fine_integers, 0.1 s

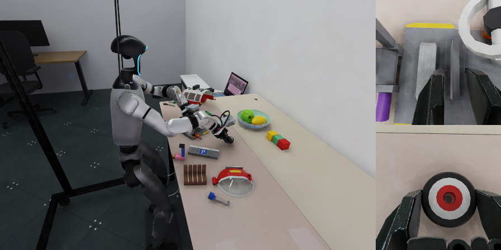R 443 -149 34, 71 0 -71, 1 -100 0, 48. L 310 8 34, 37 -55 -75, -85 -53 -3, 20. Camera 69 -845 587, 20 83 -53, 97 -23 0
44302,-14933,3410,29004,103,12026,4753,30956,829,3442,23317,-13095,9072,2037

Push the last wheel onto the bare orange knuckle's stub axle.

44310,-14916,3415,29006,111,12030,381,31282,510,3036,23220,-13299,9145,2009
